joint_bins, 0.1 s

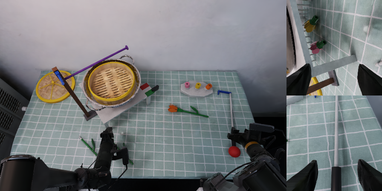R joints -59 79 -19 -87 -33 48, 235 -455 87, 71 -16 -69, -18 -98 4, 49. L joints -81 87 -20 79 56 -59, 208 137 95, 83 2 -56, -56 -3 -83, 59. Camera -17 -15 849, 50 1 -87, 1 -100 0

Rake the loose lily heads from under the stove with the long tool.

127 128 128 126 127 129 126 128 128 128 128 128 128 152
